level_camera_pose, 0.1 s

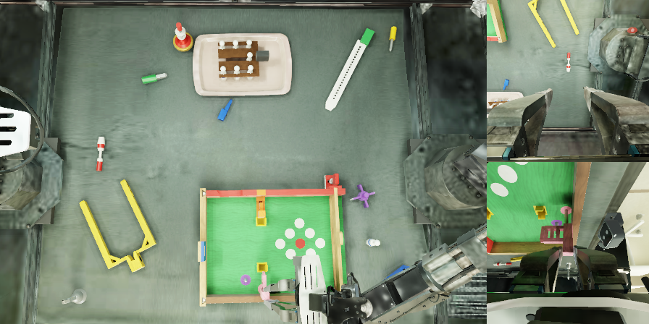R 60 765 -111, -62 78 -3, 3 -1 -100, 13. L -298 519 116, 0 100 0, -100 0 0, 36. Camera 858, 2 98 18, 100 -2 0
R515691222438578497503499400013 L425630279500600500400500500036

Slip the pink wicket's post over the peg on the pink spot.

R515690222438578497503499400000 L426630279500600500400500500037
